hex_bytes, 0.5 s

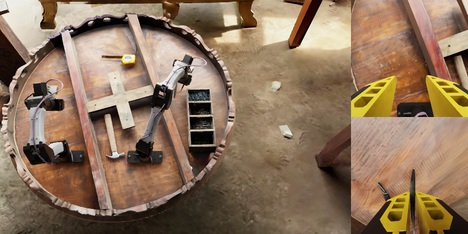R 59 1634 1065, 11 98 19, 91 -2 -41, 8. L -645 1450 802, 0 89 45, 100 0 -1, 49. Camera 1670, 0 89 45, 100 0 0

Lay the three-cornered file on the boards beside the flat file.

7DA7FC878804802801FFF800800800800800800796
